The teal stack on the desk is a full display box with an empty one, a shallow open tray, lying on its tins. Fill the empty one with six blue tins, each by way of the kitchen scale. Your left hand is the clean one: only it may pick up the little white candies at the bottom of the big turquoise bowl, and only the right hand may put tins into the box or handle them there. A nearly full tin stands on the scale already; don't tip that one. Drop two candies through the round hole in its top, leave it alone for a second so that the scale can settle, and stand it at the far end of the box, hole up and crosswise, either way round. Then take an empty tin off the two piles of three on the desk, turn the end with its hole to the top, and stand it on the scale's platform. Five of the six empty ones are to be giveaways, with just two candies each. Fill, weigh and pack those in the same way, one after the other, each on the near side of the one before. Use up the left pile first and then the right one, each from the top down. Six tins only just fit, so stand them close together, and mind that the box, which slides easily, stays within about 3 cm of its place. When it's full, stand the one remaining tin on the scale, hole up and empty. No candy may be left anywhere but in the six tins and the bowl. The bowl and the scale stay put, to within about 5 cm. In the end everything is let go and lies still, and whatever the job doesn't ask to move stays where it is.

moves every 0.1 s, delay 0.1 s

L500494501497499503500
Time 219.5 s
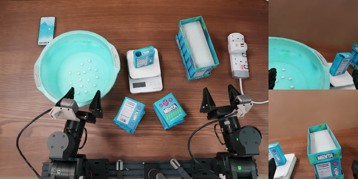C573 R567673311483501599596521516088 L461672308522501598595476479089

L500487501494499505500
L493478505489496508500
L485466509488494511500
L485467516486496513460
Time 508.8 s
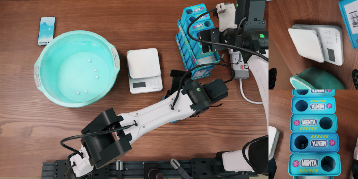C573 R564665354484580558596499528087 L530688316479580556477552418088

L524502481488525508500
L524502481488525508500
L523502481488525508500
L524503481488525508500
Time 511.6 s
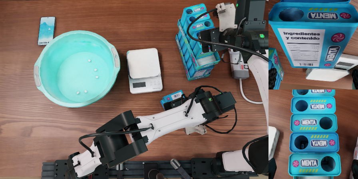C573 R564665354484580558596499528087 L539700305482589541407499462088

L502504498
L502503499
hold
hold
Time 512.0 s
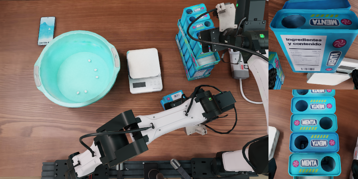C573 R564665354484580558596499528087 L539702305483591539407498463088

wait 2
L499504500500500501500
L498508500500500502500
L498513500499500503500
L496516500499500504500
L497515500
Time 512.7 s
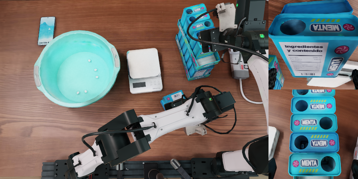C573 R564665354484580558596499528087 L539706305481591538407496463088

L498513500
L499511500
L498509500500500500500
L498509500
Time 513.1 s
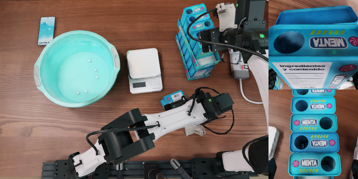C573 R564665354484580558596499528087 L540709305481591538407496463088

L498509500500500500500
L499508500
L498506499
L498504499
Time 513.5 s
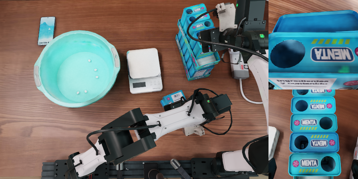C573 R564665354484580558596499528087 L540711305482591538407497463088

L498502499
L498502500
L498502500
L498501500
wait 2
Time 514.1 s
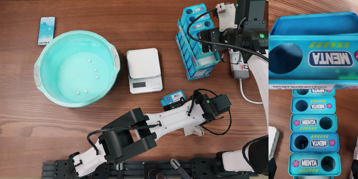C573 R564665354484580558596499528087 L539712305481591538407496463088

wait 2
L500500500501500500460
L500500499501500500460
L500500500501500500460
L500500500501500500460
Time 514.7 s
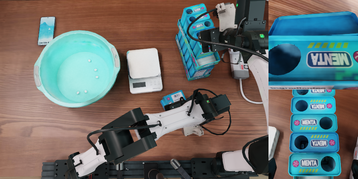C573 R564665354484580558596499528087 L539712305481591538407496463079

L500500500501500500460
L504482502504499497490
L509463504507498495490
L506461504508494494490
L506460506510490491490
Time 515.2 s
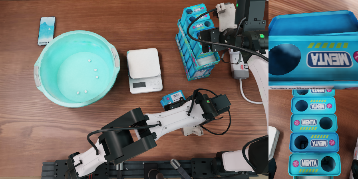C573 R564665354484580558596499528087 L538710305479590539408495460079

L502466505511485489490
L497469504512481489490
L495468506513478488490
L493469509513477487490
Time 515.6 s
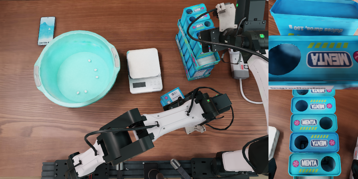C573 R564665354484580558596499528087 L536707306478588542415504447079

L494468512514476485490
L495468515515476484490
L495468516515475483490
L492469519515475483490
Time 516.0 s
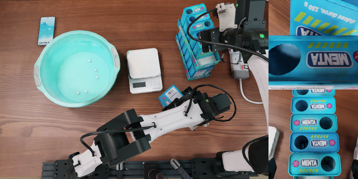C573 R564665354484580558596499528087 L535704308477586546429518432079

L491469521516475483490
L492469522516475482490
L492469521516475482490
L491469521516475482490
